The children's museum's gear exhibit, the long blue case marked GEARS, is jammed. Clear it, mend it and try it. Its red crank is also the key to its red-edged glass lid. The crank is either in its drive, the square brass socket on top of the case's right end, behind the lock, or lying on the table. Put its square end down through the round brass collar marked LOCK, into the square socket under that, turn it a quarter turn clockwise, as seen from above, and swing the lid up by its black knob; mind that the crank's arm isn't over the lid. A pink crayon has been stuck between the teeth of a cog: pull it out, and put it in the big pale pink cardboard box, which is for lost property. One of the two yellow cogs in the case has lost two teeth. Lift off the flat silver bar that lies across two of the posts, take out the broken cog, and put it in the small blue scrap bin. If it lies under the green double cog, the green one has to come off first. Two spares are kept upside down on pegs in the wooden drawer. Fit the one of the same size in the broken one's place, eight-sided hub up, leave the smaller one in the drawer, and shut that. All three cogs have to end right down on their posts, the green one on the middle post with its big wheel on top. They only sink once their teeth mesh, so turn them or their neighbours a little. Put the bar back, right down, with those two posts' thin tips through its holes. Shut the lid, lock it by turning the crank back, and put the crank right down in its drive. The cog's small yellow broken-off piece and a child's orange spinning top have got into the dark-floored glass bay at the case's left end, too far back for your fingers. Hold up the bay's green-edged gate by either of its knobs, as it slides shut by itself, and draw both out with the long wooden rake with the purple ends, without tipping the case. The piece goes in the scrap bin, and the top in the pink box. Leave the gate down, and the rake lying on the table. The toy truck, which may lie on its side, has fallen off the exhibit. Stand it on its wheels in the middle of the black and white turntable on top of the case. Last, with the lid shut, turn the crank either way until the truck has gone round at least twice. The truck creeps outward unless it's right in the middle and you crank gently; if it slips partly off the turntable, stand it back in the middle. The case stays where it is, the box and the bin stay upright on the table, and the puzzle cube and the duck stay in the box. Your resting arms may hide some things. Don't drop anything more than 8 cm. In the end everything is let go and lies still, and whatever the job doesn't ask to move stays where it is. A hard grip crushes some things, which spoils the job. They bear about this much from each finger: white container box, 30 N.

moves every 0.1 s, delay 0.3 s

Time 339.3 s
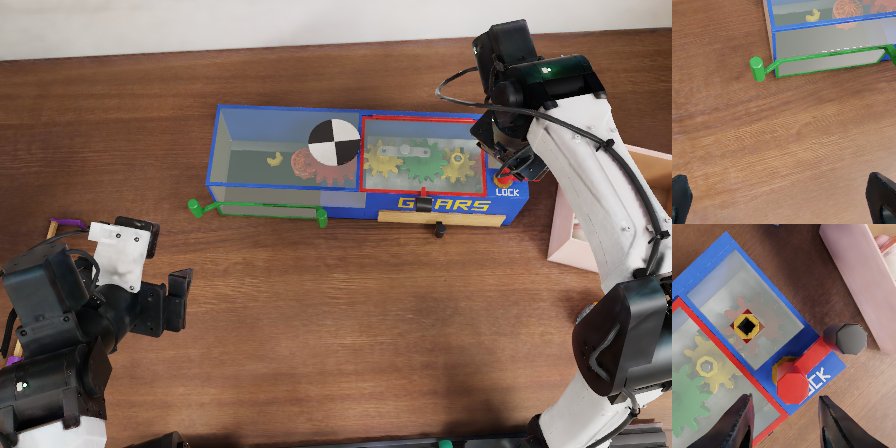C568 R561679343526593526570500429033 L441673299514572568598500480085

hold
R501509498
R502517497
R501515498
R501509500
R501505502504501500500
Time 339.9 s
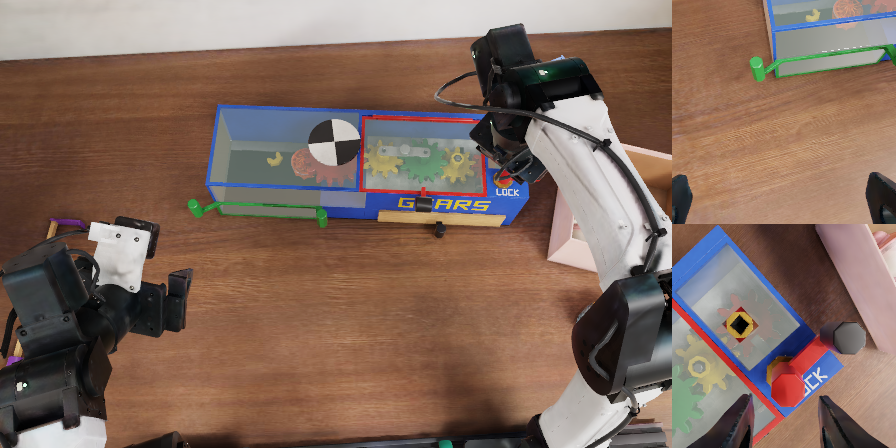C568 R562683342526594523570498429033 L441673299514572568598500480085

R500504502504501500500
R500502502503500500500
R500500504504500501500
R499500505504500501500
